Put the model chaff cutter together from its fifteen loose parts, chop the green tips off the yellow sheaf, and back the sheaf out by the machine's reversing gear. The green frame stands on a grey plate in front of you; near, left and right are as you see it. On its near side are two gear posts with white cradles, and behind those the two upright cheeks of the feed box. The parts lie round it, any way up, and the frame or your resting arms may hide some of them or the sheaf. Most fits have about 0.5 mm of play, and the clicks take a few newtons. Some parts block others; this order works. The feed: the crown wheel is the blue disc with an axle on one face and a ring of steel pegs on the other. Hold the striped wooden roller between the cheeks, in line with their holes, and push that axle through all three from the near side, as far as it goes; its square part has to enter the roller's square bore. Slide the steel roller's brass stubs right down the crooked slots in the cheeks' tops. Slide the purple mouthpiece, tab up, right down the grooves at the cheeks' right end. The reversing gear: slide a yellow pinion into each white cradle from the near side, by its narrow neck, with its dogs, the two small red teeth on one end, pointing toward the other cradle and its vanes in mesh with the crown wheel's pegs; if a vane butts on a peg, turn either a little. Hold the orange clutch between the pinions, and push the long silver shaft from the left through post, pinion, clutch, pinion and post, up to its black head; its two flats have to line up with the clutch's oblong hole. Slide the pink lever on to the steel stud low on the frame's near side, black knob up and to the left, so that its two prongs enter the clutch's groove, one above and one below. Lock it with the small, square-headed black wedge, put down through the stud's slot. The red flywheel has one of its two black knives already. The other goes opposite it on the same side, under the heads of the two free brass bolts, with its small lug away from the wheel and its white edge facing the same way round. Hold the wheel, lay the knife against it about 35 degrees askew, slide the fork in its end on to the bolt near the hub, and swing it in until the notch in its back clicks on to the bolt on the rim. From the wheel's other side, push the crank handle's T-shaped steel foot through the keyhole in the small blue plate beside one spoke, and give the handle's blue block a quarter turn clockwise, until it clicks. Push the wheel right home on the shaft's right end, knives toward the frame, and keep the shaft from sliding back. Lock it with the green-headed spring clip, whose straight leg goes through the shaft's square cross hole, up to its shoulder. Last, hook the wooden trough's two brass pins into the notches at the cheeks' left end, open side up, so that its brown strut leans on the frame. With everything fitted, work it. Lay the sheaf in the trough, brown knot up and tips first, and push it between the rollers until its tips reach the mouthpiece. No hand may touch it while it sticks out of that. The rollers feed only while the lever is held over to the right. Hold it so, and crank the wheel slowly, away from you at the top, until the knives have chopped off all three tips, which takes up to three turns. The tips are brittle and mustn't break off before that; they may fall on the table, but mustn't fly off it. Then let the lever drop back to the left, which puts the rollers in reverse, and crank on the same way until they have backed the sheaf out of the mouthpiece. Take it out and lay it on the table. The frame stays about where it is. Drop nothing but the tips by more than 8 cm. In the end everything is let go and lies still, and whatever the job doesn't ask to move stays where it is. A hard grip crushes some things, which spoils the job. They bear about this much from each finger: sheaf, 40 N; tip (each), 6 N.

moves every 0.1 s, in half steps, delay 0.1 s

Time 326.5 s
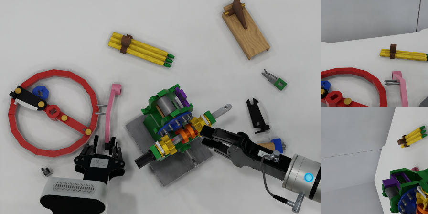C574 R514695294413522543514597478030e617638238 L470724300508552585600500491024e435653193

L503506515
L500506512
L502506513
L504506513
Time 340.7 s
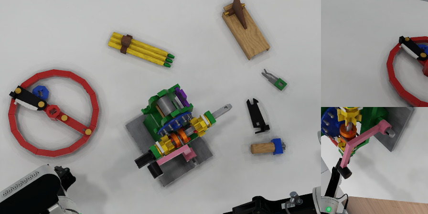C574 R524701258415550484551575459030e623619252 L442721284462576553583502556015e424647223

L494512511e505506493
L495514507
L495510505
L495510503
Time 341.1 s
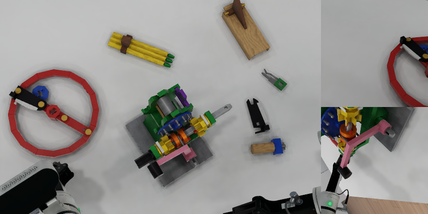C574 R524701258415550484551575459030e623619252 L440723286462576553583502556015e424647222

L495510507
L495510505
L497504504502500502485
L500502502502500502485
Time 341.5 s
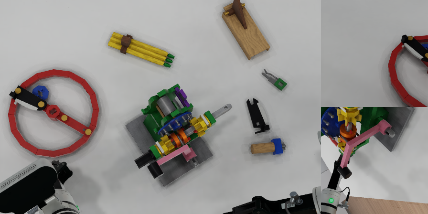C574 R524701258415550484551575459030e623619252 L439725286462575554583502556006e425647222

L502500500500500500494
hold
hold
hold
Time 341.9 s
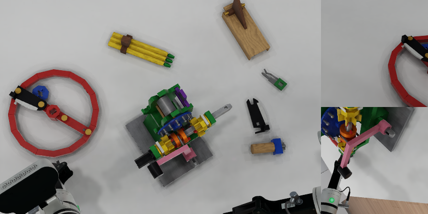C574 R524701258415550484551575459030e623619252 L439725286462575554583502556003e424647222

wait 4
R489488524505504505489 L504474501500500498498
R479476549510506512489 L506448503501500496498
R465462579516510521493 L532436516513500474498
R458454598522514526500 L556436525521502451498
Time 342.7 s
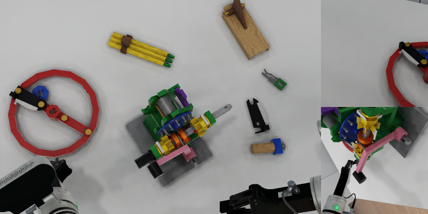C574 R520695268410543491543582463020e621622252 L443716288468576556583493556003e421645220

R452450607521514528500 L564442526523502441498
R452450605521514528500 L562446526525502440498e454472418
R450446607523514529500 L567448524525502440498e468478407
R448446604523514531500 L563448520523500439498
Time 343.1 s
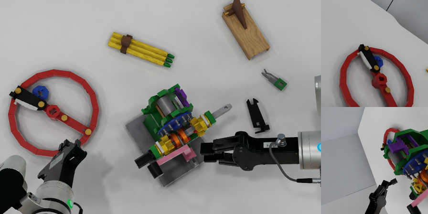C574 R510684291403524507521595476020e614631253 L458704295503571571570448549003e412639209

R459458582518510524500 L565448522523502439498
R467470559511506518500 L565448524525504440498
R480484531506502509500 L565450524523502441498e545526423
R490496510 L569450523523502439498e567544435
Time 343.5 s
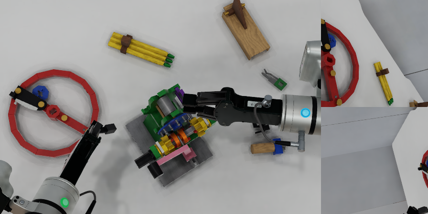C574 R504678305401510514507598484020e606637256 L473692301532549581541416534003e415640195

L571446525524500433498
L569448525524500437498
L557458523519500451498
L545466519513500460498
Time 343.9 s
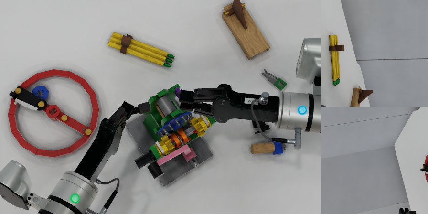C574 R504677305401510514507599484020e604637256 L487681306547517586502402519003e427648188

L523484508506500479498
L508494503503500492498
hold
hold
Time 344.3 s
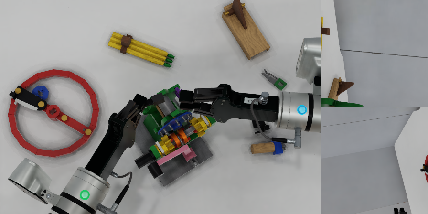C574 R504678305401510514507599485020e604637256 L489680307549510587493401516003e433651189

hold
hold
R484502499500504500500
R470502499500508500500
R470500495500506502500
